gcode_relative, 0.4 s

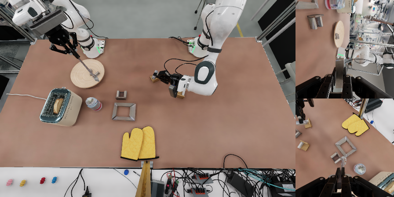R 433 -326 477, 29 31 -90, 78 -62 4, 8. L 417 72 271, -43 -86 -27, -4 -28 96, 18. Camera 828 28 931, -35 -1 -94, 0 100 -1

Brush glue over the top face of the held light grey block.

T1 G91 G1 X35.8 Y-25.5 Z-15.8 A-1.3 B4.8 C0.8 S0.0
T2 G91 G1 X-0.3 Y28.1 Z-21.6 A9.8 B-4.2 C0.2 S0.4
